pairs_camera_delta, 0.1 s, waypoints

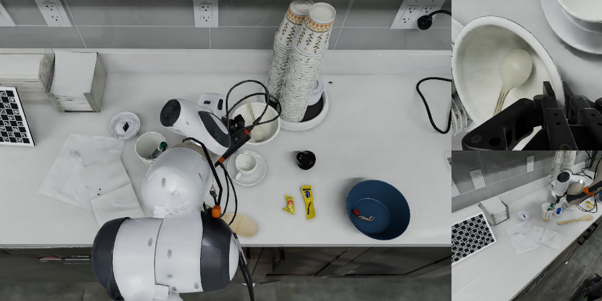R 42 -48 1198, 51 12 85, -72 61 35, 12. Camera 1075, 1 -46 -89

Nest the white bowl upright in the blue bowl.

position x=+0 y=-10 z=-22 rotation rx=-0.1 ry=+0.2 rz=-0.1 grip=+1
